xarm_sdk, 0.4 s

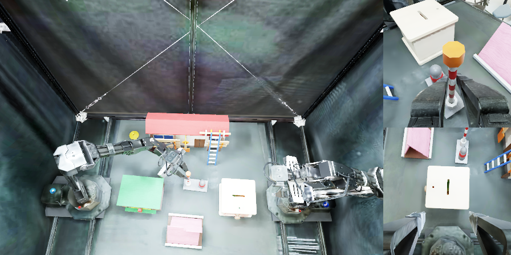R -4 -301 340, 1 45 -89, 100 0 1, 54. L 74 8 146, -53 -73 -43, -81 59 -1, 10. Camera -216 4 1238, 43 -1 -90, 2 -100 2
right.set_servo_cartesian([-4.0, -300.8, 339.9, 179.5, -27.0, 90.3])
right.set_gripper_position(719)
left.set_servo_cartesian([73.9, 7.6, 146.3, -179.0, -64.7, -127.0])
left.set_gripper_position(128)

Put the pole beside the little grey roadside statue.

right.set_servo_cartesian([-4.0, -300.9, 339.6, 179.6, -26.8, 90.2])
right.set_gripper_position(718)
left.set_servo_cartesian([74.0, 7.1, 141.5, -179.5, -64.7, -126.7])
left.set_gripper_position(46)
